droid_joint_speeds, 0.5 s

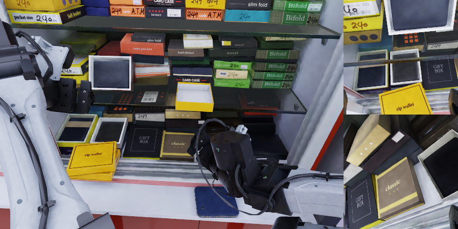R joints 55 47 15 7 35 58, 236 -65 124, 90 27 -35, -2 -77 -64, 97. L joints 41 38 65 -66 33 26, 188 274 292, 85 2 -53, 1 -100 -4, 98. Camera -228 -1 538, 83 7 -55, 10 -99 2

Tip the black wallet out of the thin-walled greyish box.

[-0.64, 0.23, 0.20, -0.44, -0.55, -1.02, 0.00, 0.00, 0.00, 0.00, 0.00, 0.00, 0.00, 0.00]
